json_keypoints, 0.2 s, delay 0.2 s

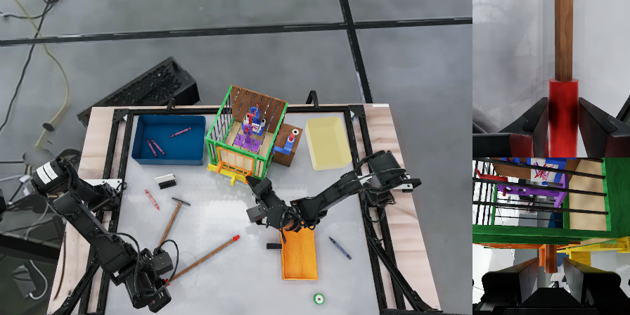R 35 -37 123, 76 63 -16, -6 -17 -98, 33. L -273 243 30, -26 -28 -92, -77 -52 38, 21. Camera -277 -1 1026, 40 1 -92, -1 -100 -1
{"right": {"points": [-56.5, -112.7, 142.4, 36.5, -32.7, 149.2, 33.1, -41.9, 96.9]}, "left": {"points": [-242.0, 277.3, 140.6, -288.8, 232.4, 37.6, -257.2, 254.0, 22.1]}}

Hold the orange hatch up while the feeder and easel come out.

{"right": {"points": [-48.8, -105.2, 140.4, 43.4, -28.4, 131.5, 42.2, -31.7, 111.8]}, "left": {"points": [-241.8, 277.4, 140.6, -280.5, 238.0, 33.6, -265.2, 248.5, 26.1]}}
